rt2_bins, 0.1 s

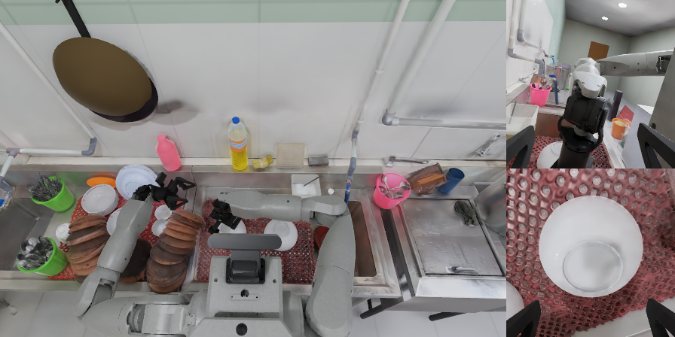R 450 122 414, 2 2 -100, 49 87 2, 88. L 471 255 655, -9 -96 25, -97 15 21, 88. Camera -94 -37 1651, 57 3 -82, 2 -100 -2

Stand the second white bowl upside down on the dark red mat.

0 128 128 129 128 128 128 0 128 128 128 128 128 128 0
